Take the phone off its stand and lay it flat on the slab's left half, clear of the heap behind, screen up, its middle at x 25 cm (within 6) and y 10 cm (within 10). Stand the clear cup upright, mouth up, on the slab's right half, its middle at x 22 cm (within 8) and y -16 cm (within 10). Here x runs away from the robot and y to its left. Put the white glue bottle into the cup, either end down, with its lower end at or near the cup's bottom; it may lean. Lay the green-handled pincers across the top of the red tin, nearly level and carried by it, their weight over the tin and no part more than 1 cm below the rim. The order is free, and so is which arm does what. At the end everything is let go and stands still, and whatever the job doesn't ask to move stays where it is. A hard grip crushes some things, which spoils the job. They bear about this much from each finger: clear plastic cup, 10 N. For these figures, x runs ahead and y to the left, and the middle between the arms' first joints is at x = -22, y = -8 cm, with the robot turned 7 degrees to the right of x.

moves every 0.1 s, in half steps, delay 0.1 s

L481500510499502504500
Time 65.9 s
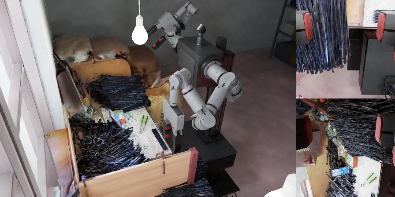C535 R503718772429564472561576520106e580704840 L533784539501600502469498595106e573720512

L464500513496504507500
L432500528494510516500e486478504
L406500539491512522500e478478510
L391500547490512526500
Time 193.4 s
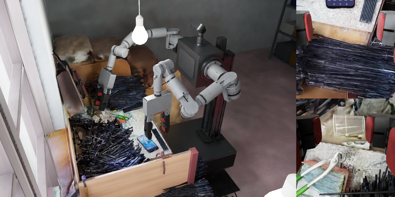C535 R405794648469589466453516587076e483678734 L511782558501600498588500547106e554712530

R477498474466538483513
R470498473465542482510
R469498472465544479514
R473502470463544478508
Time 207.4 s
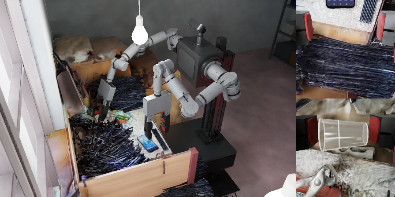C535 R401816646467590471449508586068e485696723 L511782558501600498588500547106e554712530

hold
R500500500500500500505
R500500500500500500508
hold
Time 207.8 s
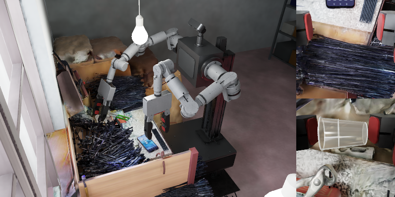C535 R401816646467590471449508586068e484696723 L511782558501600498588500547106e554712530

R501502501500500500512
hold
R501500499500500500510
hold
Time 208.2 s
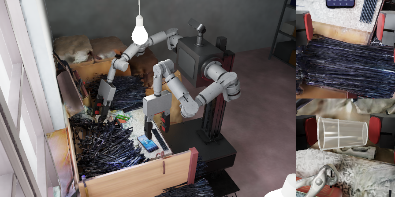C535 R401817645467590471449508585069e484696723 L511782558501600498588500547106e554712530

R500502500500500500510
hold
R501500501500500500510
hold
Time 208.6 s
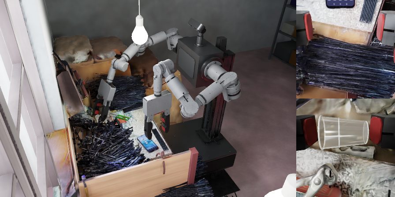C535 R401817645467590471449508586070e484696723 L511782558501600498588500547106e554712530

R500500500500500500508
hold
R500500500500500500506
hold
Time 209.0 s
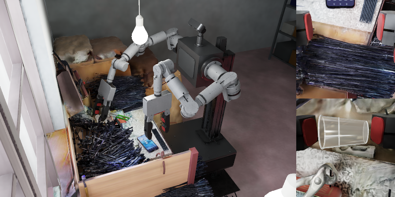C535 R401817645467590471449509586070e484696723 L511782558501600498588500547106e554712530

R500500500500500500505
hold
R500500500500500500505
R500500500500500500506
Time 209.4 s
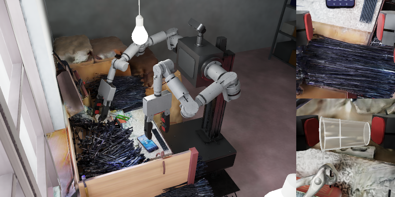C535 R401817645467590471449508586067e484696723 L511782558501600498588500547106e554712530

hold
R500500500500500500510
hold
R500500500500500500510
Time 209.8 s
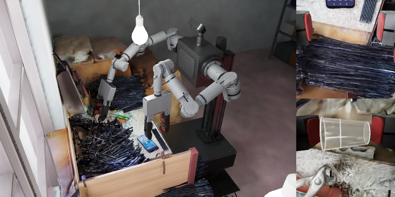C535 R401817645467590471449508586069e484696723 L511782558501600498588500547106e554712530

hold
R500500500500500500509
hold
R500500500500500500508
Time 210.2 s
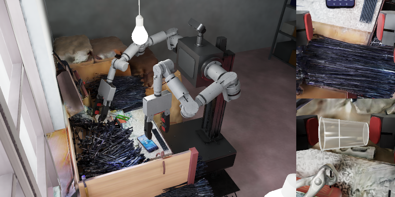C535 R401817645467590471449508586069e484696723 L511782558501600498588500547106e554712530

hold
R500500500500500500540
R500500500500500500539
R500500500500500500513
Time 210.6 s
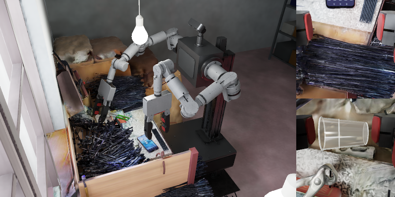C535 R401817646467590471449508586099e484696723 L511782558501600498588500547106e554712530

hold
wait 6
R500506500
R500512500
R503514500
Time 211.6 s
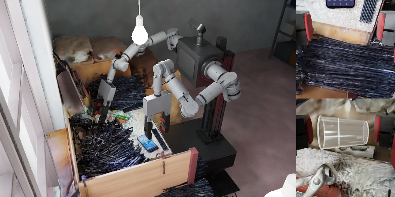C535 R401818646467590472449508586106e484696723 L511782558501600498588500547106e554712530

R503512500
R500510500
R501510501
R501508501500500500495
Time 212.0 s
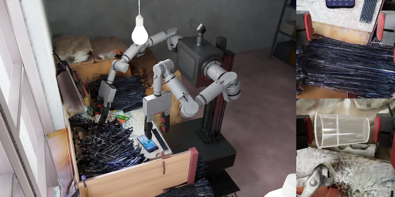C535 R402820646467590472450509586106e484698723 L511782558501600498588500547106e554712530

R500502500500500500495
R500500500500500500489
R500500500500500500489
R500500500500500500495
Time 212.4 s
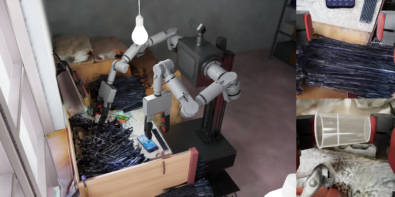C535 R402821646467590471449509586088e484698723 L511782558501600498588500547106e554712530

R500500500500500500489
R500500500500500500506
hold
R500500500500500500509
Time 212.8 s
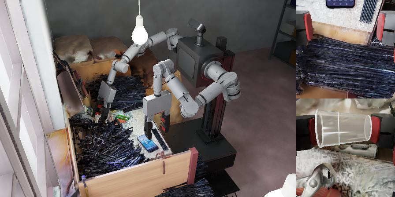C535 R402821646467590471449509586075e484698723 L511782558501600498588500547106e554712530

hold
R500500500500500500505
hold
R500500500500500500505
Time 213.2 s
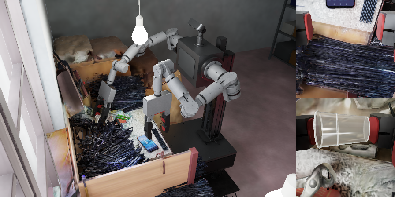C535 R402821646467590471449509586074e484698723 L511782558501600498588500547106e554712530

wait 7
R499492501
R499486501
R500484503
R499484501
R499484501
R500486500
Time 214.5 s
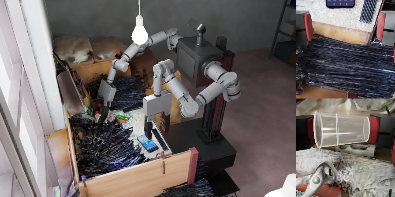C535 R402818646467590471449508586074e484696724 L511782558501600498588500547106e554712530

R500492500
hold
hold
hold
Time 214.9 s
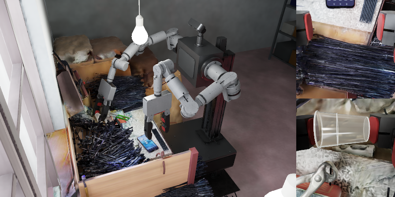C535 R402816646467590471449508586074e484694724 L511782558501600498588500547106e554712530

R500482500
R501464501
R501444501
R501436501
R510428504500504497500
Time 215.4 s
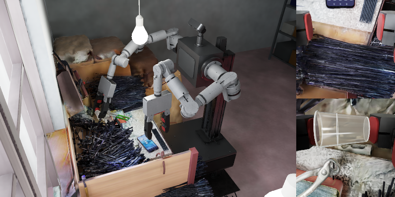C535 R402808646467590472449508586074e484689726 L511782558501600498588500547106e554712530

R519424506498506496500
R537422506500514494500
R553422510500520492500
R573444511499528489500
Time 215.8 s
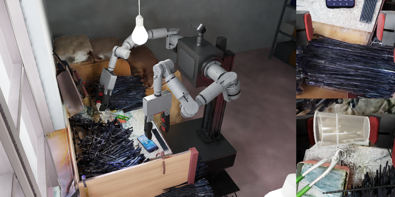C535 R408792648468591474457511590074e486677728 L511782558501600498588500547106e554712530

R590464508499534486500e541432491
R595484507499538486500e544444480
R602502506499540486500
R597500506501540487500
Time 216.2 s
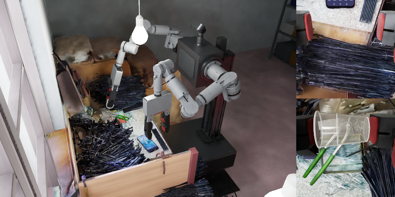C535 R427786650472594481483515597074e494664727 L511782558501600498588500547106e554712530

R601504507502540486500
R602506506501540487500
R602508506502540489500
R602508506504542490500
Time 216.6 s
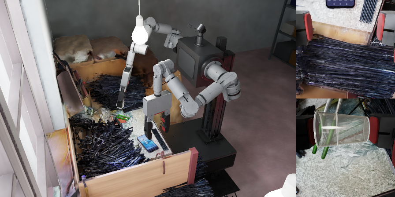C535 R449787651477597489515515598074e503658721 L511782558501600498588500547106e554712530

R602510506504542490500e534490474
R599518506504540490500e524496479
R596524503502538491500
R577550504501524493500
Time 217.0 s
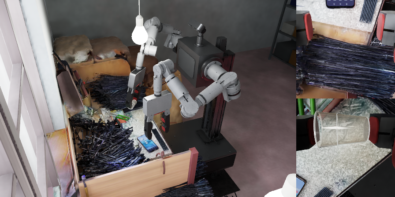C535 R470790652482598497545511588074e511656715 L511782558501600498588500547106e554712530

R557576502501512496500
R535576499501506499500
R524570500e482532487
R513552501e473528497
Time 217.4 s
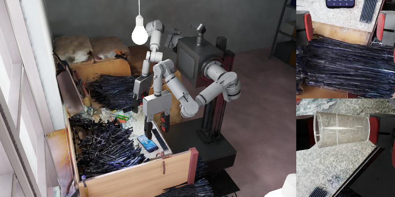C535 R481804652484599500554509584074e513660710 L511782558501600498588500547106e554712530

R508538500
R503528500
R503524500
R500520500e478516507
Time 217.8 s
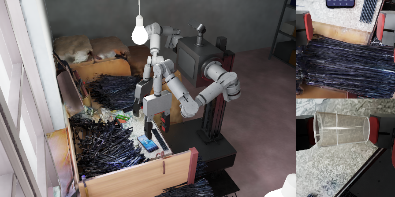C535 R482812652484599500554509584074e510664709 L511782558501600498588500547106e554712530

R500516500e474518509
R500510500500500500536
R500502500500500500536
R500500500499500501508
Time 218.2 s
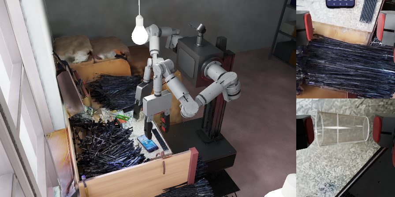C535 R483815652485599500553509584102e508667709 L511782558501600498588500547106e554712530

hold
hold
hold
hold
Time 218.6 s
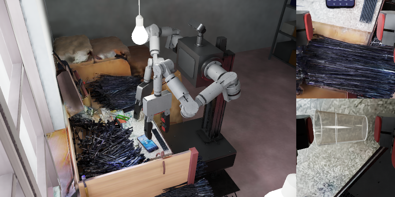C535 R484815652484599499553509584106e508666710 L511782558501600498588500547106e554712530

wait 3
R499480499501496499500
R499462499501490499500
R497450497501480499500
R497444497503470497500e474488533
R499466499504454496500e459504533
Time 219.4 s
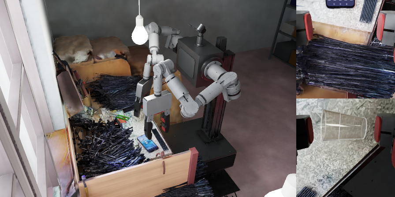C535 R483807652486599499544507590106e506664713 L511782558501600498588500547106e554712530

R497490500504440496500
R499500501505436494500
R500500500505438494500
R500500500504440496500
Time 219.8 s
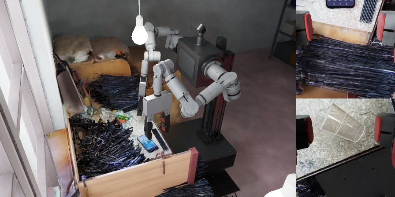C535 R483804652490599497502503600106e498667718 L511782558501600498588500547106e554712530

R500498500504440496500
R500500500505440494500
R500500500505442494500e501512490
R500500500505442497500e510504485
